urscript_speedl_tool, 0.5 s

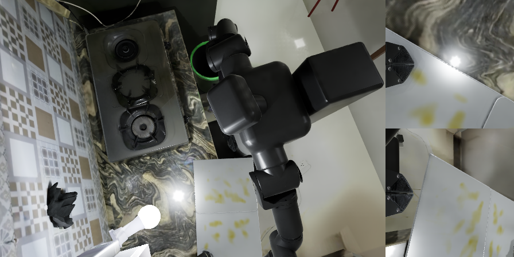R 223 1349 199, 22 68 -70, -96 0 -30, 0. L 63 1372 -336, -18 94 29, 85 0 52, 0. Camera 1394, 0 97 22, 100 0 0

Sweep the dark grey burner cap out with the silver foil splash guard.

speedl(in_tool([0.000, 0.000, 0.000, 0.00, 0.00, 0.00]), a=5) # right
rq_move(255) # right
speedl(in_tool([0.001, 0.001, 0.014, 0.00, 0.00, 0.00]), a=5) # left
rq_move(255) # left
